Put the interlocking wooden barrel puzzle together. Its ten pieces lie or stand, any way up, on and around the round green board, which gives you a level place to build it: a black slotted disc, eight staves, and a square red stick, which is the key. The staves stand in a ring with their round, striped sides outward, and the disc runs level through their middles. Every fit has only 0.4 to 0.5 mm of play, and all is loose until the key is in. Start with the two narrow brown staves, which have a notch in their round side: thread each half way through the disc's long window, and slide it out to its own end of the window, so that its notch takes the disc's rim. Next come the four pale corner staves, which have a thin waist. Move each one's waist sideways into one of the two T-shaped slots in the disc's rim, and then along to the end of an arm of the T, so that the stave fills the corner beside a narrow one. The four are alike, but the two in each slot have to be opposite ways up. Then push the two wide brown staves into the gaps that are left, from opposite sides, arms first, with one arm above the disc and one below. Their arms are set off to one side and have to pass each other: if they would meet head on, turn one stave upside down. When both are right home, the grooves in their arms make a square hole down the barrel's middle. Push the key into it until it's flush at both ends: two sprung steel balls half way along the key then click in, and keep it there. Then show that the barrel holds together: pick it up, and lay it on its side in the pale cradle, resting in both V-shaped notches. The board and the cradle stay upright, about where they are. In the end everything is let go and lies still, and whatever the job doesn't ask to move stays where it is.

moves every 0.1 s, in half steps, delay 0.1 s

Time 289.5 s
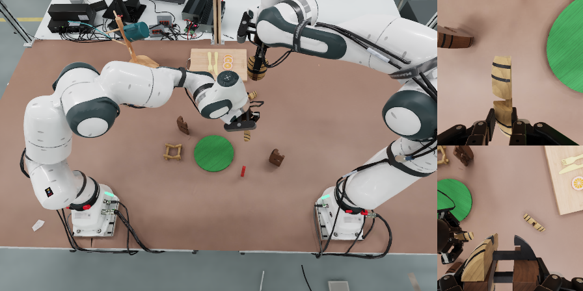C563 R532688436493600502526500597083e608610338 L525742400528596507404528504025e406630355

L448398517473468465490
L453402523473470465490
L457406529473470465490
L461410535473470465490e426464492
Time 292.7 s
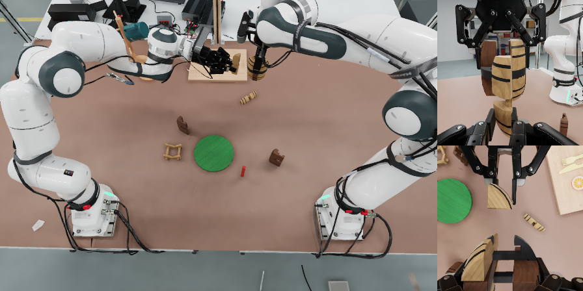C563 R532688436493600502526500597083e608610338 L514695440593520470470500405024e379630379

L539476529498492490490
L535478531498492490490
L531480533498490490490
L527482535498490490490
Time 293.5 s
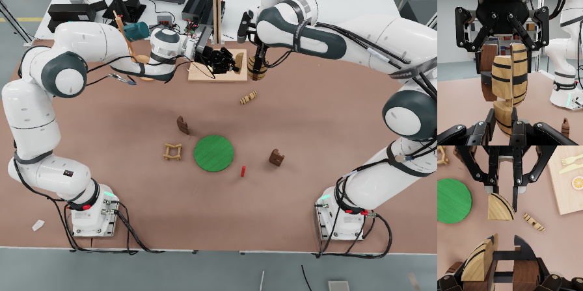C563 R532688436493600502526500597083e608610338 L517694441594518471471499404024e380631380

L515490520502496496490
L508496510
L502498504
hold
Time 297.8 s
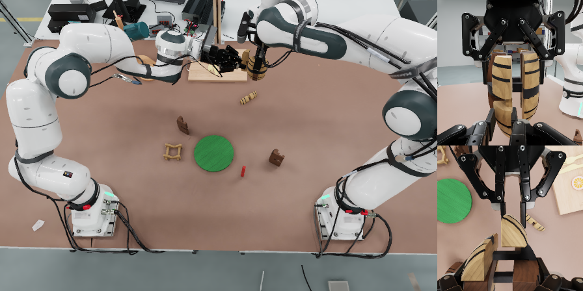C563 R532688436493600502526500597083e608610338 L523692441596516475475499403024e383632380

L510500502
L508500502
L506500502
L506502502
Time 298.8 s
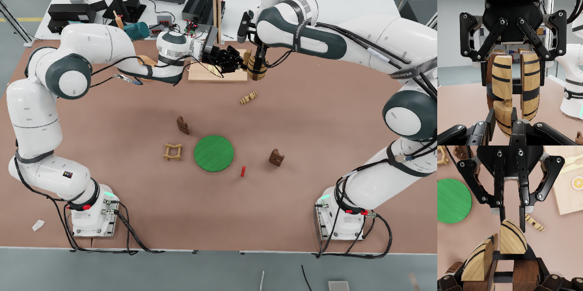C563 R532688436493600502526500597083e608610338 L524692440596515476476499403024e383632380

L502500504
L502500504
L502500504
L502500504
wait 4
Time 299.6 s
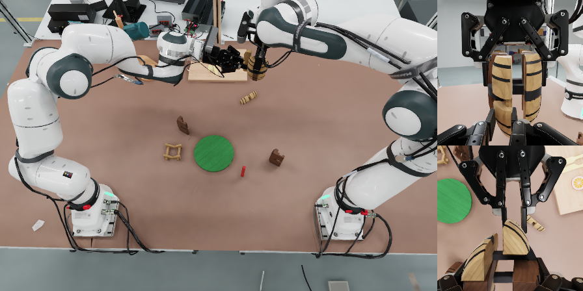C563 R532688436493600502526500597083e608610338 L525692441596515476476499403024e383633381

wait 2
L502500498
L504500498
L510500496
L516500496
L520500495
L522500495
L522500495
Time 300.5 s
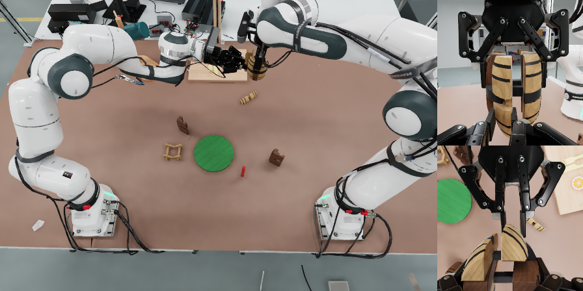C563 R532688436493600502526500597083e608610338 L526692440596515476476499403024e384633381

L522500497
L520500497
L520500499
L514500502
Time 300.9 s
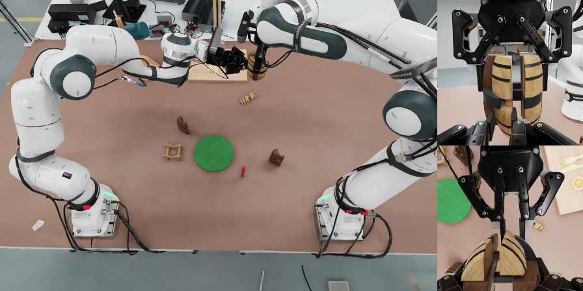C563 R532688436493600502526500597083e608610338 L529692439596514476476500403024e386634381

L510500502
L506500504
L504500504
L504500508
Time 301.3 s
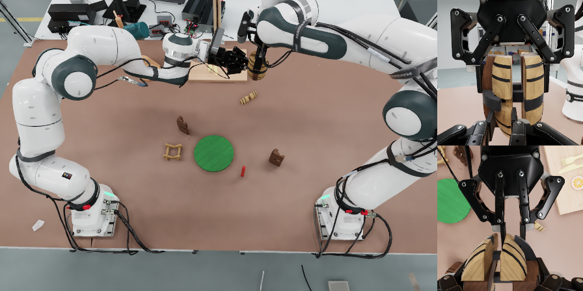C563 R532688436493600502526499597083e608610338 L530692439596514476476500403024e386635381

L504500512
L504500516
L504500518
L504500518
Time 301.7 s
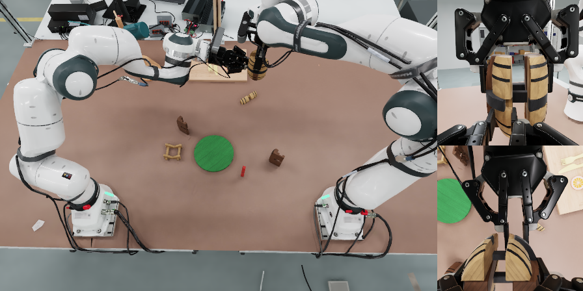C563 R532688436493600503526499597083e608610338 L531692441596514477477500403024e387636382

L504500516
R498502498 L502500512
R496502496 L500500508
R496502496 L498500506
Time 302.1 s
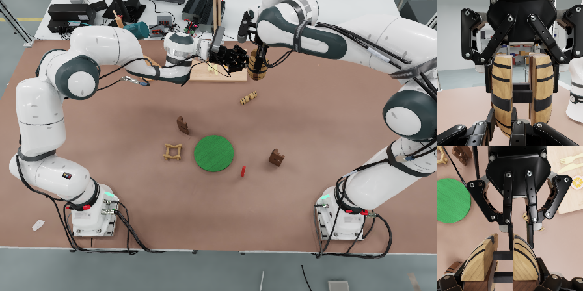C563 R532688436493600503526499597083e608610338 L531692442596513477477500403024e387637383

R496502496 L498500504
R496502496
R496502496
R496502496
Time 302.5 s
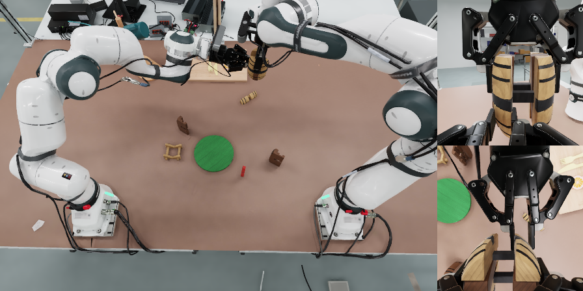C563 R532688436493600503526499596083e608610338 L532692442596515476476500403024e387637383

R496502496
R496502496
R496502496
R496502496
R496502496
R496502496
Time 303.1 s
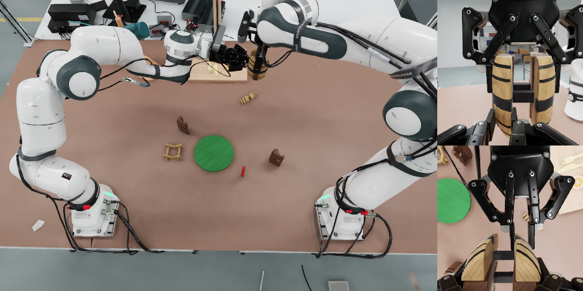C563 R532688436493600503526499596083e608610338 L531692442596515476476499403024e387637383

R496502496
R496502496
R496502496 L500500502
R496500496 L500500500
R498500496 L500500500500500500514
R498500496 L500500500500500500514
R498500496 L500498500500500500514
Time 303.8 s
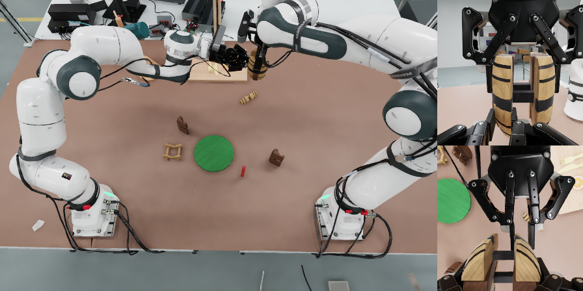C563 R532688436493600503526499597083e608610338 L531692442596515476476499403031e387637383

R498500498 L500500500500500500507
R504498504 L498500496
R504498504 L494500498
R504498504 L484498500
R504498504 L474498503
R504498504 L458494507
R504498504 L442492510
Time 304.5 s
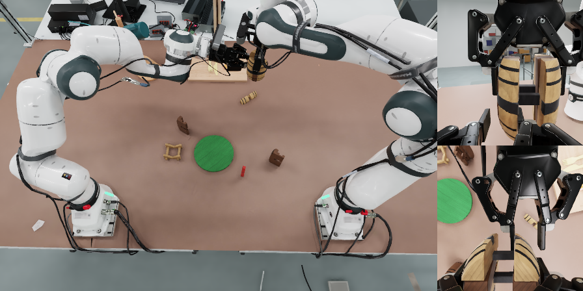C563 R531688435493600503526499597083e608610337 L531692443596515476476499403038e387637383

R506498502 L420490514
R508500500 L402488517
R508500498 L400488515
R510502496 L406490512
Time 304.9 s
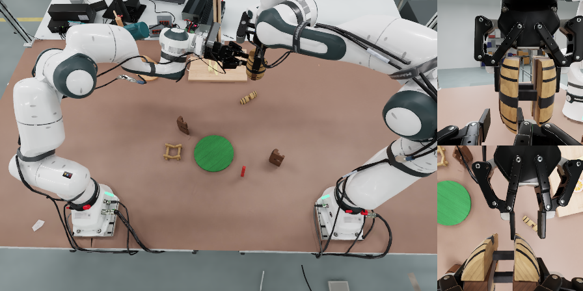C563 R531688435493600502526500597083e608610338 L523690447596514476476498403038e384635383

R504498502 L432494492
R502496508 L457502471
R500496508502506500490 L477510463502504510500
R500496506502512500490 L485514460502504514500
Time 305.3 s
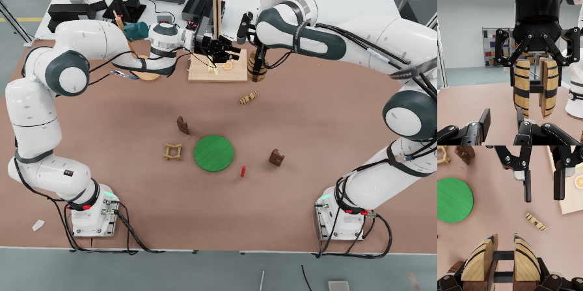C563 R532689435493600501526500596083e608610338 L517689451596514478478499403038e380633382

R500496502502524500490 L485514464502502516500
R500496500502532500490 L487516468502502518500
R500496496502540500490 L487516472504500514500
R500496492502544500490 L485514472504500512500
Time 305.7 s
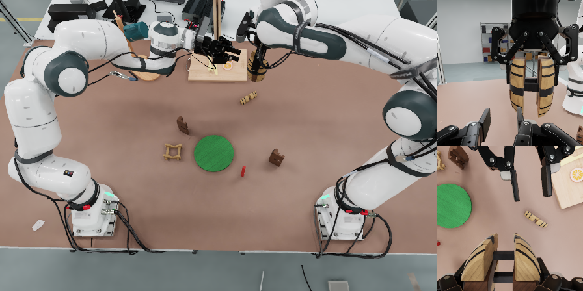C563 R532689435493600501538501593083e608610338 L517689450596518477477498403038e380632381

R502496488504546500490 L485514474502500510500
R502496486504546500490 L485514474502502508500
R506496484506546498490 L485514474502502508500
R506496486506546498490 L485512474502502508500
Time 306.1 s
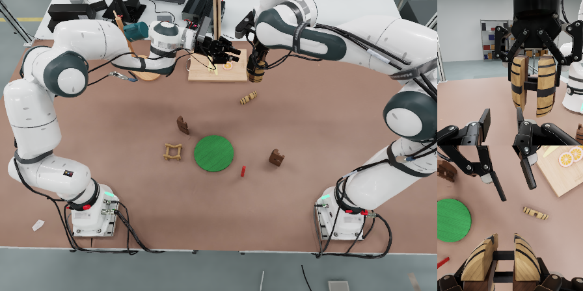C563 R531689434493600501559503581083e608610337 L516689449595520477477498403038e380631381

R508496488508544498490 L489514480502500510500
R510496490508544496490 L494514488500498514500
R510496490508546496490 L500518496501498522500
R510498492508546496490 L504520500501496526500
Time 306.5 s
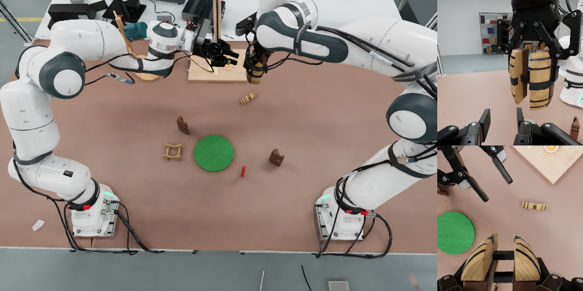C563 R531689431494600502576504564083e609609336 L515692447594526478477498403038e380629378

R512498492510546496490 L508524504503496536500
R512498492510544494490 L512528506503494542500
R512496492510544494490 L514532510503494546500
R510496490510544496490 L518536512501492544500
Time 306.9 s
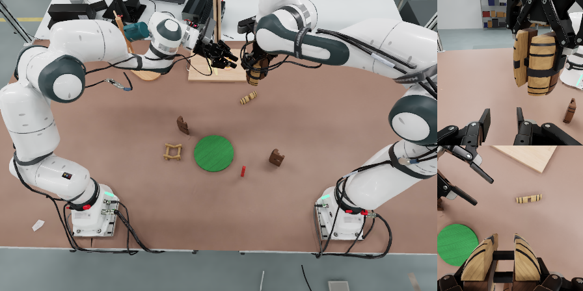C563 R531689429495600503590503544083e610609335 L514696446587545480480495402038e383627374

R510496490508546496490 L520544513501490544500
R512496492508546496490 L520554515499488544500
R514496492508546494490 L524564517499486544500
R514496492508546494490 L526572517497486544500
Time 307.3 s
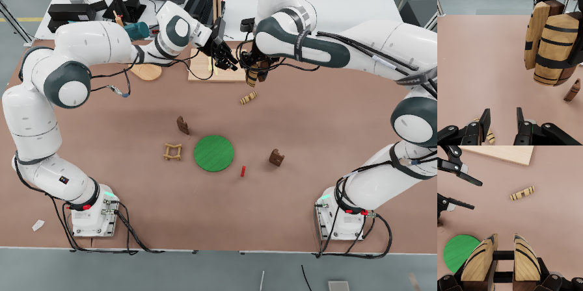C563 R531689428496600503598503521083e610609334 L514701447573567486488492401038e388627371

R514496490508544494490 L533584521497484542500
R514496488508544494490 L537598523495482540500
R516494488508544494490 L539612523495480538517
R516494488508544494490 L539622523493478538517
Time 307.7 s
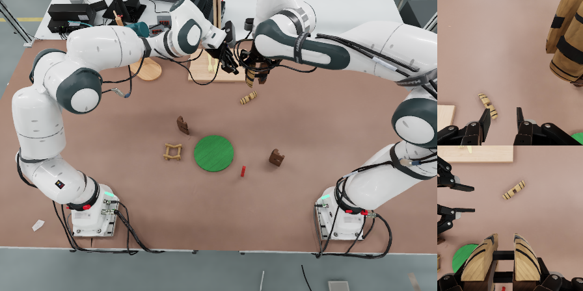C563 R531689426498600504600502493083e610609333 L515711449555583495503492400038e395631370

R516494492508532494490 L533602519493484528516
R516494492508528494490 L532604517493484524500
R516494492508528492490 L528608517493482524500
R516496492508528492490 L524606515493480524500
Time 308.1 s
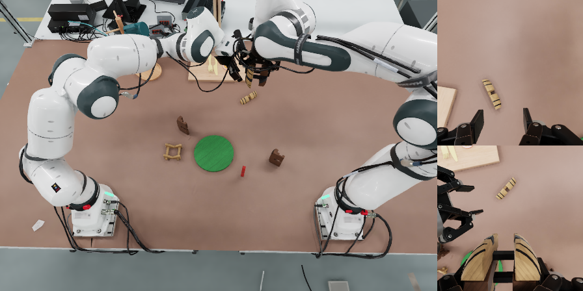C563 R531689425499600504597502476083e610609332 L518723451544590500516492402055e404638371

R514496492508528494490 L526614513493478522500
R514494494508530494490 L530620513495478520500
R514494494508530494490 L528622513495478520500
R516494494508530494490 L528626515496476518500
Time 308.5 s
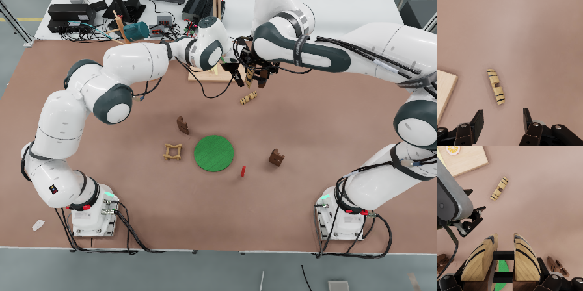C563 R531689423501600504592501461083e610609332 L521735453536593504530492405055e410645371

R514494494508530494490 L528628515498474516500
R516494494508528494490 L528626515498474514500
R516494492508530494490 L530628517502472512500
R516494492508532492490 L530624517506474508500
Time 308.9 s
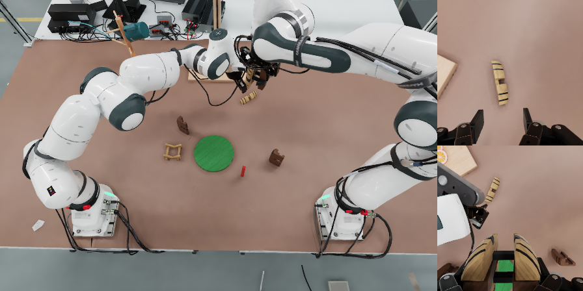C563 R531689422501600503584500446083e610608332 L523748454529595508545494411055e417655371

R516494494508530492490 L528616517508476506500
R514494494508534492490 L522600511508482504500
R514494494508538494490 L516582510506488504500
R514492492508542494490 L512566508504492504500e514554510
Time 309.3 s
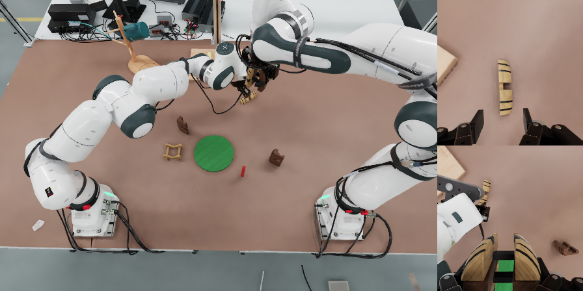C563 R531689421503600502573499432083e610608332 L526759456527595516555498417055e421662371

R514492492508544494490 L508556506502496504500
R514492492508544494490 L506548504
R514492492508544494490 L506544500
R514492492508544494490 L504542500
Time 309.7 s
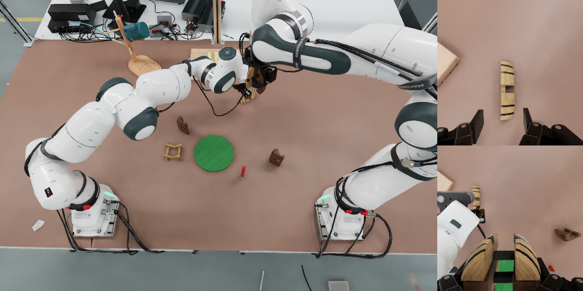C563 R531689419504600501557499418083e610608331 L526761457526595519557500418055e422664371

R514492492508546494490 L504542500
R514492492506546494490 L504544498
R514494492506546494490 L504544498
R514494492506546494490 L504540500
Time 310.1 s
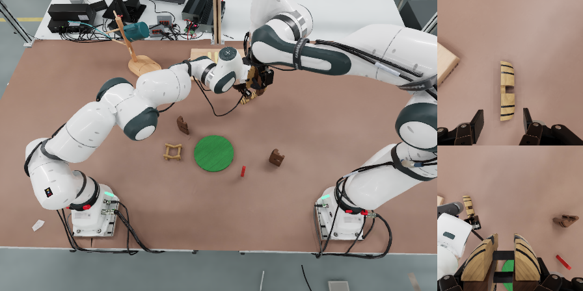C563 R532689417506600500533498406083e610608331 L527762457525595518557500418055e422666371

R512492492506546496490 L502530500
R510492490506546496490 L502516502
R510492490506546496490
R510492488506546496490 L500492498
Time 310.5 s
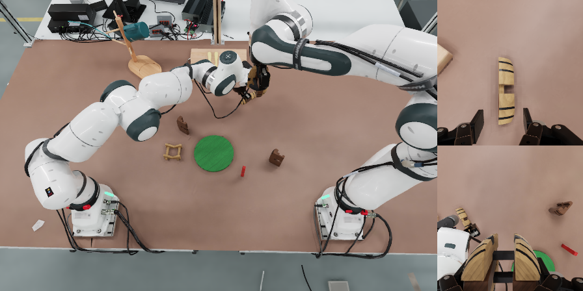C563 R532689416507600499509498400083e611608331 L527767457525595517557500418055e423669372

R508492488504546496490 L498490496
R508492488504544498490 L496494494
R508492488504544498490 L494498492
R508492488504536498490 L494498494
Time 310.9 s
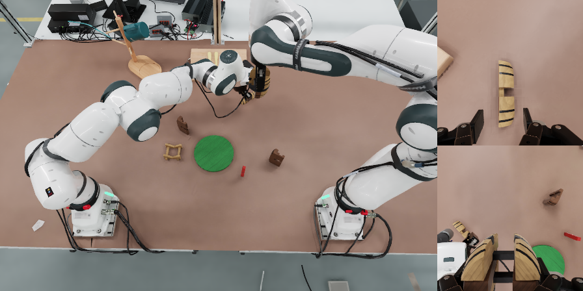C563 R532689415508600498489499401083e611608331 L528766457526595518557500418055e423670372

R508492488502528500490 L494498494
R506494492502516500490 L496498494
R506494494502510500490 L496496496
R506496496 L496498496
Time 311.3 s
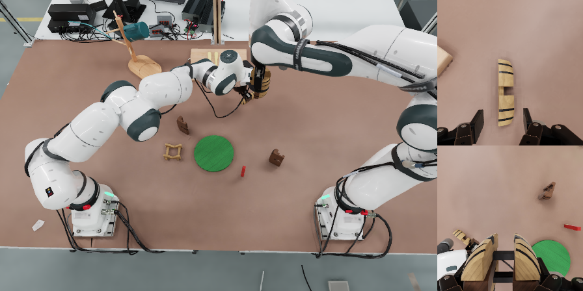C563 R532689414508600497475499403083e611608330 L527766457525595517557500418055e423670372

R506496496 L496498496
R506496496 L496500496
R506496496 L496502496
R506496496 L498502496
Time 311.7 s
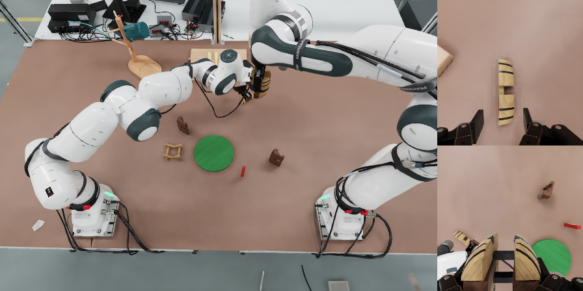C563 R532688413508600497474500403083e611608330 L527766457525595517557500418055e423669372

R506498498
R504500498
hold
hold
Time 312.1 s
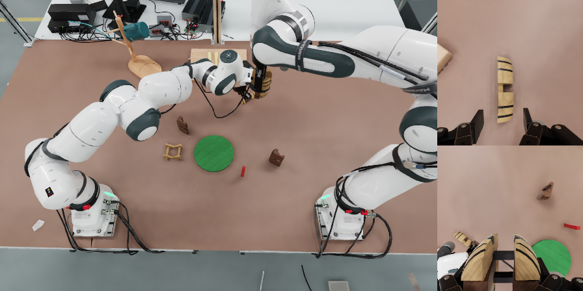C563 R533688413508600498474500404083e612608329 L527766456525595517557500418055e423669372

hold
R498500504 L500500504
R498500504 L500500504
R498500504 L500500504
R498500504 L500500504
R498500504 L500500504
R498500504 L500500504
R498500504 L502502504
R498500504 L502504504
R498500504 L502508504
R498500504 L504514504
L506518506
L510522506
L512526508
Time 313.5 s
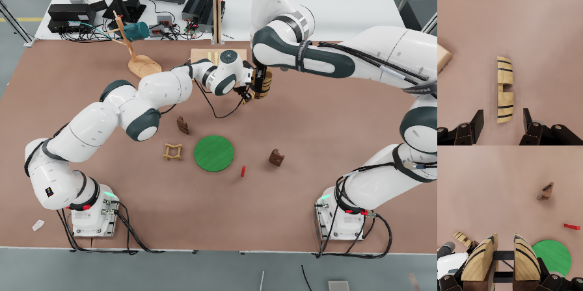C563 R533688413508600498474500404083e612608329 L527767456525595517557500418055e423669372

L514528510
L518526512
L520526513
L522526513
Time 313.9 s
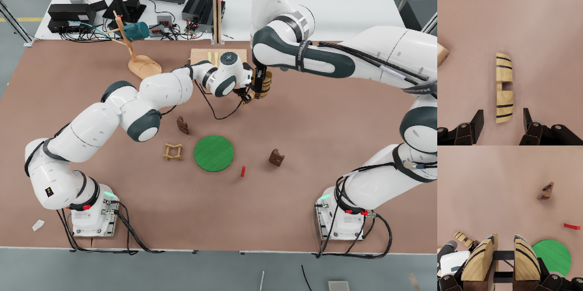C563 R533688413508600498474500404083e612608329 L527770456524596516557500418055e423671372

L522526515
L520526515
L518524516
L516522514
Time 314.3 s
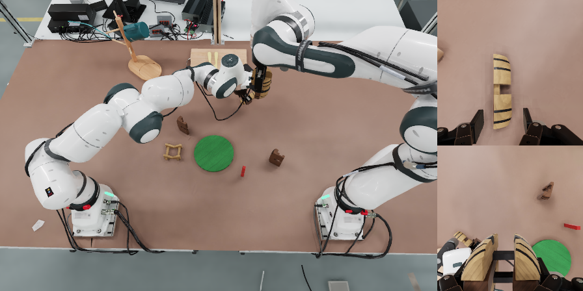C563 R533688413508600498474500404083e612608329 L528772456524596517556500417055e424674373

L514518514
L512514512
L512510512
L510508510
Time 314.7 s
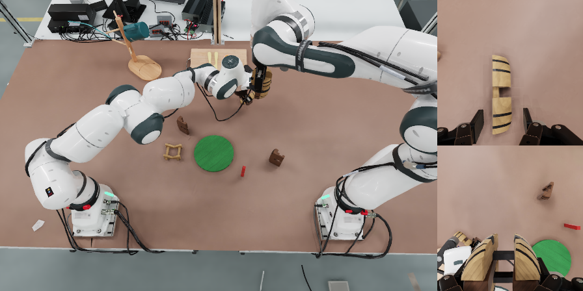C563 R533688413508600498474500404083e612608329 L529774457525595517556500417055e424676373

L510508510
L508508510
L508506508
L510498508
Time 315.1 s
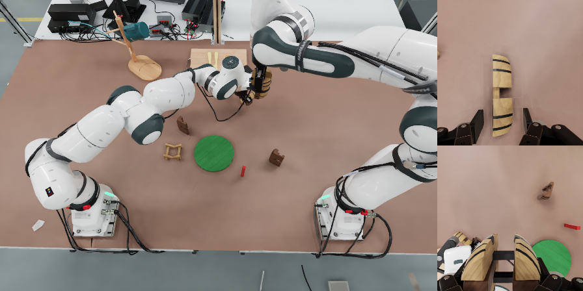C563 R533688413508600498474500404083e612608329 L529775457524596517556500417055e424678373

L512488506
L512484502
L508486500
L502492498
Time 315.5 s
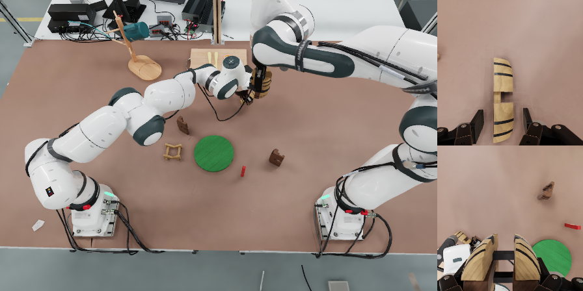C563 R533688413508600498474500404083e612608329 L530775458525595517557500418055e424681374

hold
L496502496
L496502496
L496502496
L496502496
L496502496
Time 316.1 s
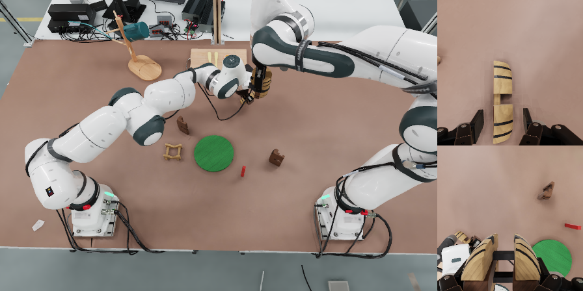C563 R533688413508600498474500404083e612608329 L530775458525595517557500418055e424681374

hold
hold
L500496498
L502494500
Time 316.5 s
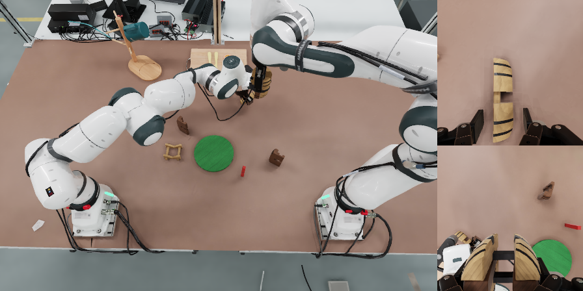C563 R533688413508600498474500404083e612608329 L530775458525595517557500418055e424681374

L502494500
L500494500
hold
hold
hold
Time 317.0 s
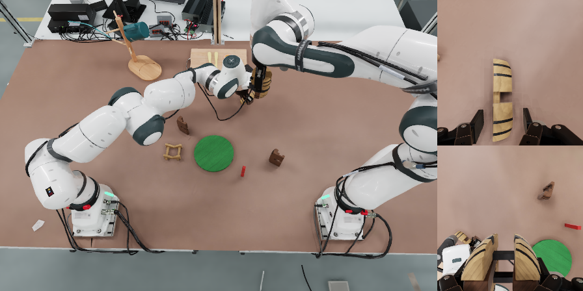C563 R533688413508600498474500404083e612608329 L530774458525595517557500418055e424680374

hold
hold
hold
hold
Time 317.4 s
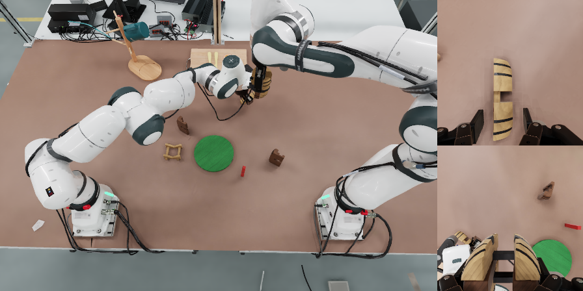C563 R533688413508600498474500404083e612608329 L530775458525595517557500418055e424680374

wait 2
L502502500
L502502502
L502504502
L502506502
L502506502502500500460
L502506502502500500460
L502506502502500500460
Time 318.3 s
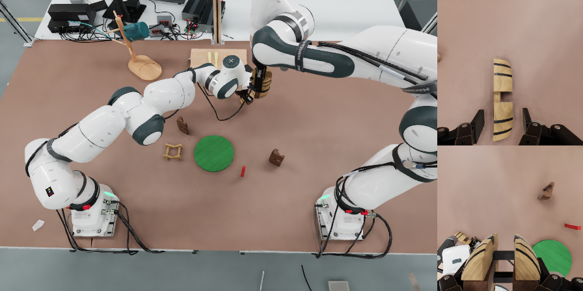C563 R533688413508600498474500404083e612608329 L530775458525595517557500418036e424680374

L502506500500500500464
L502506500500500500477
L502506500500500500477
L502506500500500500477
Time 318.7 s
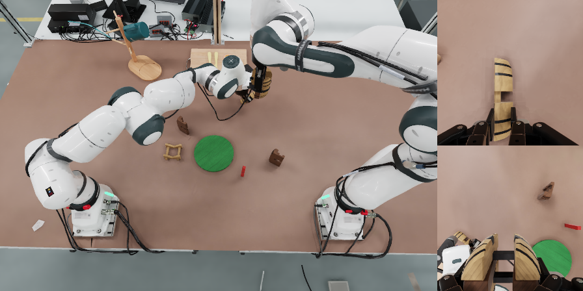C563 R533688413508600498474500404083e612608329 L530774458525595517557500418023e424679374

L502506500
L502506500
L502506500
L502506500
L502498500
L502490500
L500464500
L496440500498502500490
L484398502496506500490
L472362503494510500490
L454336499492516502490
L438326494488518502490
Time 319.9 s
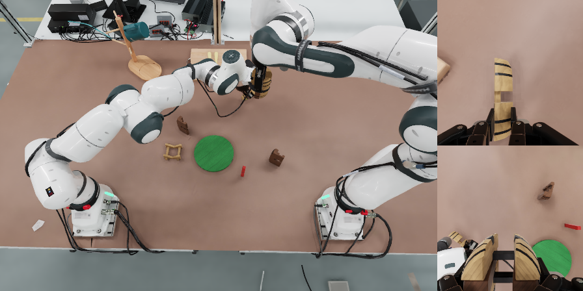C563 R533688413508600498474500404083e611608329 L530762460527595518555500416023e422673374

L444370485488516502490
L441374476486518500490
L443376469488520498490
L441364464488522496490
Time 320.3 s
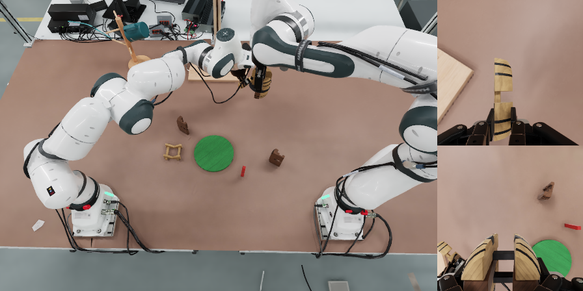C563 R533688413508600498474500404083e611608329 L525744462527595515550499414023e418660374

L435348460488524492490
L431340452488526490490
L443380453488522490490
L441384448490522490490
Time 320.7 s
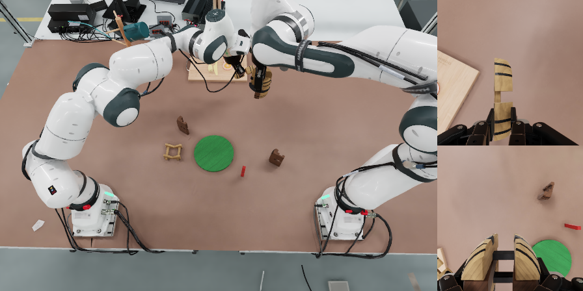C563 R533688413508600498474500404083e611608329 L519725461531595511542497409023e411647372

L442386437490526484490
L438374430489530480490e401392465
L432368418491534472490
L426364408493536468490
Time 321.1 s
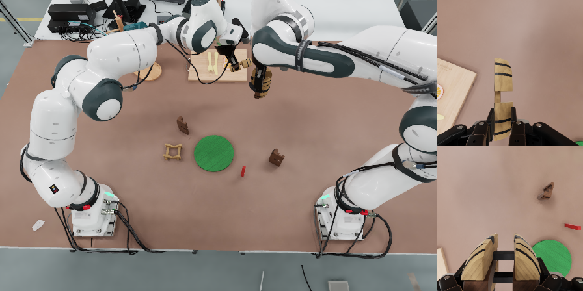C563 R533688413508600498474500404083e612608329 L513710456538592506532493406023e402635369

L438400422495528476490
L444420417499526472490
L454432411499528466490
L464444407501530458490
